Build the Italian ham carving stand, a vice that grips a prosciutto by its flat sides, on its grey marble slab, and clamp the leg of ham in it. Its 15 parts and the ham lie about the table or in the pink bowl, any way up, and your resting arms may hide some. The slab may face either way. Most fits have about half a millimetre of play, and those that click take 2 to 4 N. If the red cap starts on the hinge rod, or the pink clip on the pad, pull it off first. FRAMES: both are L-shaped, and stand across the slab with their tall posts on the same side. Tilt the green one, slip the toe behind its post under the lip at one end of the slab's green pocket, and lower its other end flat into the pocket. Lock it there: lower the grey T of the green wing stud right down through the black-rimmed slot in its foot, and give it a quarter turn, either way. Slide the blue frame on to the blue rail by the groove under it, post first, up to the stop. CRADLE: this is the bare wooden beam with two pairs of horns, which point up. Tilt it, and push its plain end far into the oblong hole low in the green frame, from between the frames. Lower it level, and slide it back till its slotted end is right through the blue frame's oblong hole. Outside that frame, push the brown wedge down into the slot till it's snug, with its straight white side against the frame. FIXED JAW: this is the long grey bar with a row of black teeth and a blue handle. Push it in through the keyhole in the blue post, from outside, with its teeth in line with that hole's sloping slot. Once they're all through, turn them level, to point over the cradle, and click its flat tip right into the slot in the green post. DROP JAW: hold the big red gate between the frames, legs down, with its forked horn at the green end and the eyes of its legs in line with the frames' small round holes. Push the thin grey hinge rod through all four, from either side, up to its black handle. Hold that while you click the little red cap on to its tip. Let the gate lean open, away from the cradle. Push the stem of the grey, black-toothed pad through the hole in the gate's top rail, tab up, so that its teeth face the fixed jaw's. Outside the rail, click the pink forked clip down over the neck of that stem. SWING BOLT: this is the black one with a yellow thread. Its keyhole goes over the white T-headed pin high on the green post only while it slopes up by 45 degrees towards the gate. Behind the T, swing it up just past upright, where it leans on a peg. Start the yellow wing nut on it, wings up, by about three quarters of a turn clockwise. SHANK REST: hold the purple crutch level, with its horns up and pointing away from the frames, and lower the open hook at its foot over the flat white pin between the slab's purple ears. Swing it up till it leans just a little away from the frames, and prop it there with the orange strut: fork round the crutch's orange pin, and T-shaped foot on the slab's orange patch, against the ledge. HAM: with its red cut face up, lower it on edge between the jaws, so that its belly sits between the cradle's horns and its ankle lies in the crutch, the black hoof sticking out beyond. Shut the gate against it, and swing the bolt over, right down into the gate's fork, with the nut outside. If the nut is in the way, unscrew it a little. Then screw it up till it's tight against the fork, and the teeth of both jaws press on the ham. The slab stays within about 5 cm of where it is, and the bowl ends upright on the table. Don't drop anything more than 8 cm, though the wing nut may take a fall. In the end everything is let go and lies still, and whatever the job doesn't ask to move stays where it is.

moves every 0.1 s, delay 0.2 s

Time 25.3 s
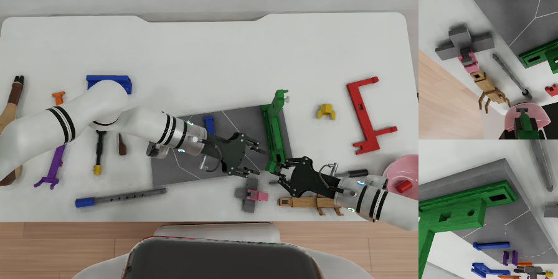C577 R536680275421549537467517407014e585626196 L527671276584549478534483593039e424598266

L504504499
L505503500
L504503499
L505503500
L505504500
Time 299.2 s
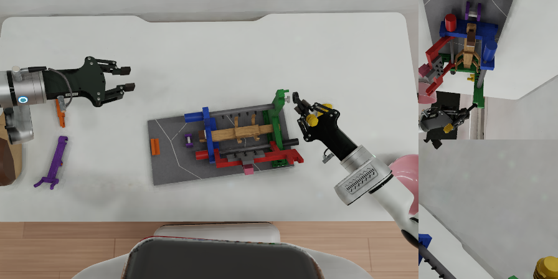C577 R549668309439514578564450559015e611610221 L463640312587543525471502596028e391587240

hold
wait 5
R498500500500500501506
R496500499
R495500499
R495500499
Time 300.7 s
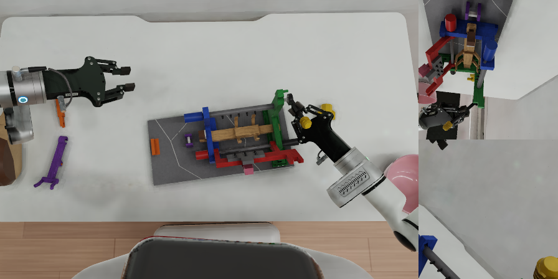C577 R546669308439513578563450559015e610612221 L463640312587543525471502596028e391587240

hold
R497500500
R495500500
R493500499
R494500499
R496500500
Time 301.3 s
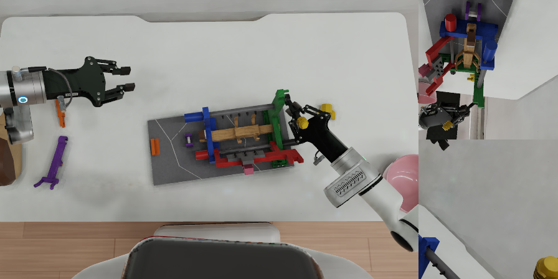C577 R544669308439514578563450559015e610612220 L463640312587543525471502596028e391587240

hold
hold
hold
R500499503492499499500
R500497505484499498500
R501497506481499496507
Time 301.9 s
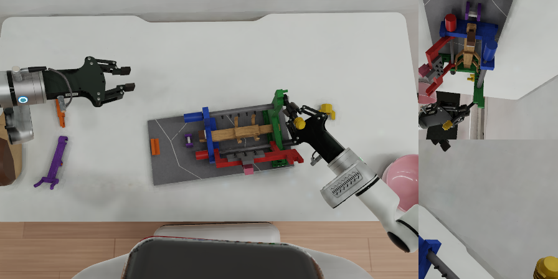C577 R543669308439515578564451560015e610611220 L463640312587543525471502596028e391587240

R501497506481500496500
R501498506481500496500
R501498506481499496500
R501499507482499496500
R500499507482499496500
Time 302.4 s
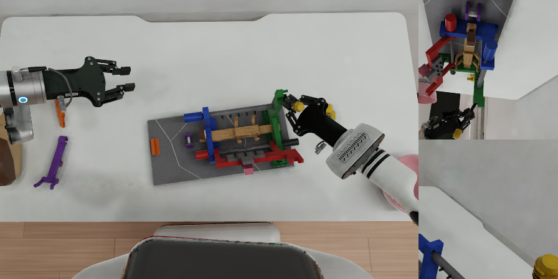C577 R542667311440541568562471572015e619596226 L463640312587543525471502596028e391587240

R500499507482499496500
R501500507482499495500
R501500508482498495500
R501499509482498495500
R501499509484497494500e475470530
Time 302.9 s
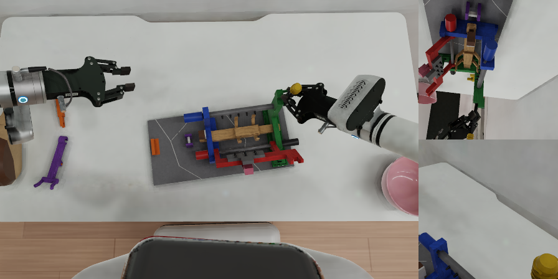C577 R542667314442564551562495578015e618577246 L463640312587543525471502596028e391587240

R501501508484496494500e480484522
R502501507486496494500e483489518
R502503508483496494500e479492521
R502503508481496493500e475497524
R502502505486496494500e480500518
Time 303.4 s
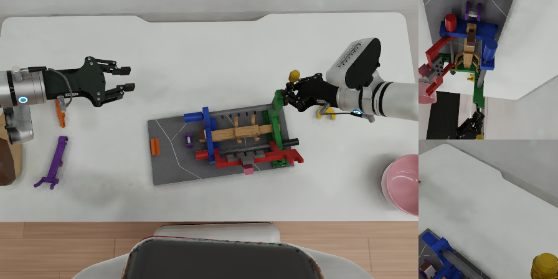C577 R542667317444575534563512577015e608564259 L463640312587543525471502596028e391587240

R500501502496495496500
hold
hold
hold
hold
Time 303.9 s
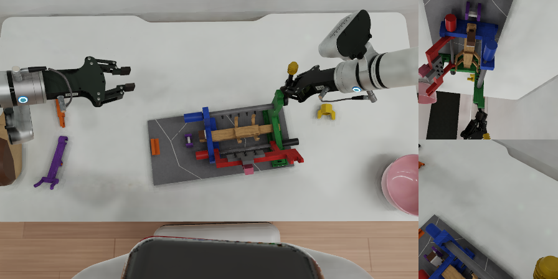C577 R542668318447582520561520577015e602564265 L463640312587543525471502596028e391587240

R500500501500500500514
R500500501500500500514
R500499501500500500510
hold
hold
hold
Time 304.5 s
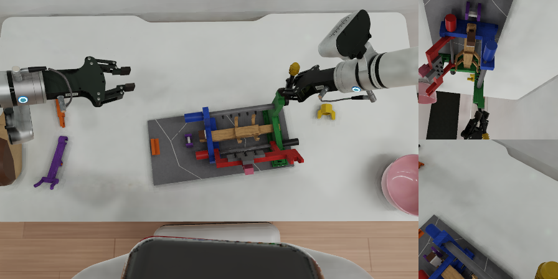C577 R542668318447582520561520577028e603563265 L463640312587543525471502596028e391587240

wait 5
R514487494501503499500
R528474488502506498500
R532492487505512497500
R526517487507517496500e520499478
R520532481506519497500e518515483
R517530484508517497500
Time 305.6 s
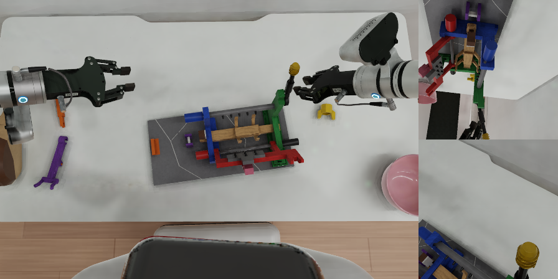C577 R550663316452582531570515570028e608557258 L463640312587543525471502596028e391587240

R517530485508516497500
R519535481504522499500
R517534481507520499500e519563463
R515533482508518500500e516573449
R518537477506521502500
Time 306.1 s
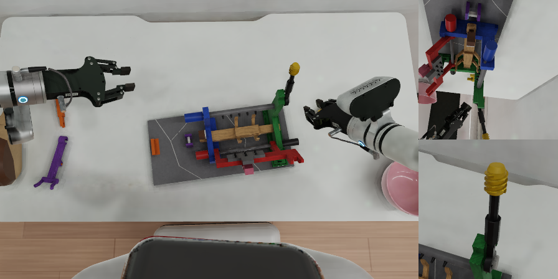C577 R559677310469577556588501547028e615572249 L463640312587543525471502596028e391587240

R518536479507519501500
R516533482509517502500
R516532482510517502500e473557432
R509521486505510500500e479535453
R506520486504509501500
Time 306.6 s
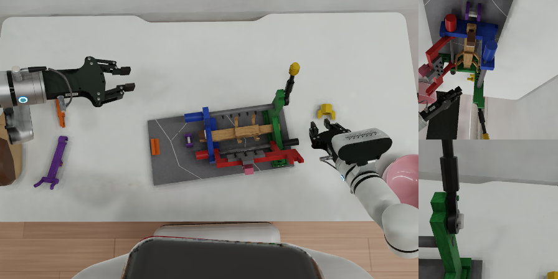C577 R568693303488565575598498518028e615603225 L463640312587543525471502596028e391587240

R509517492507510502500
R509522486506510501500
R504513492503505500500
R503509495503504500500
R505509496504505500500
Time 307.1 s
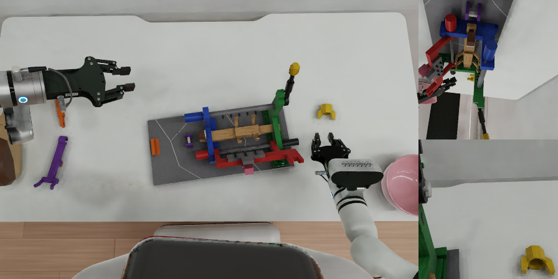C577 R572702298500557582600499501028e604617208 L463640312587543525471502596028e391587240

R505510494503504500500
R502508494503503500500
R503507495503503500500
R502508495502503500500
R503507496502503500500
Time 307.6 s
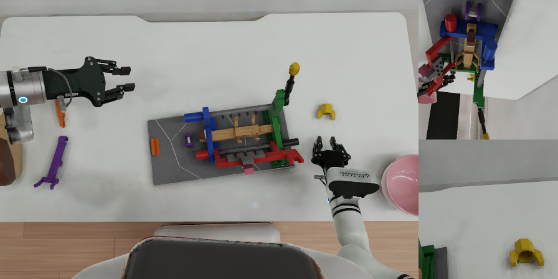C577 R575706297505552585600500494028e598621206 L463640312587543525471502596028e391587240

R502506496502503500500
R500504497
R499502498
hold
hold
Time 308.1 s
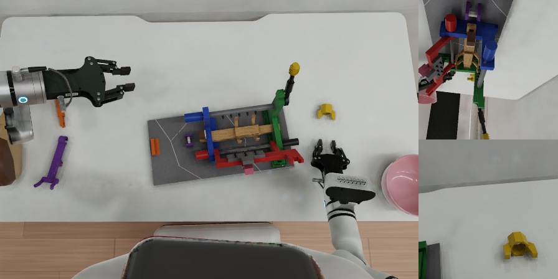C577 R576708295509550586599500490028e594624206 L463640312587543525471502596028e391587240

hold
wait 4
R501499509500501500530
R502498519500501500530
R502497525500500500520
R501497525500500500505
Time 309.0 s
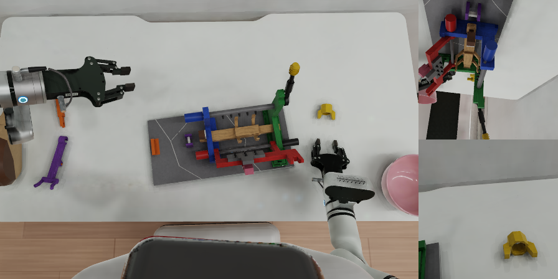C577 R577709297509550586599500489046e594624207 L463640312587543525471502596028e391587240

R502498525
R502499524
R501499516
R500501513
R501504513
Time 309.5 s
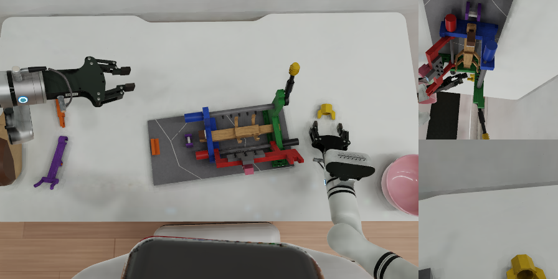C577 R578708308510550586599500489058e594625213 L463640312587543525471502596028e391587240

R501503514
R500502511
R500502509
R500503508
R500502506
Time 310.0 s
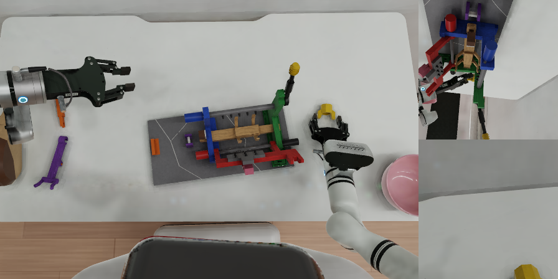C577 R578709313510550586599499489058e592626218 L463640312587543525471502596028e391587240

R500502506
R500503508
R499502507
R498500504
R499499502
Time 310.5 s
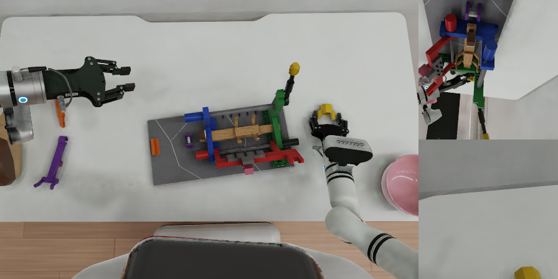C577 R579711316510550586599500489058e591626220 L463640312587543525471502596028e391587240

R500499502
R500499502
R500499502
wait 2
R500500500500500500460
R500500500500500500460
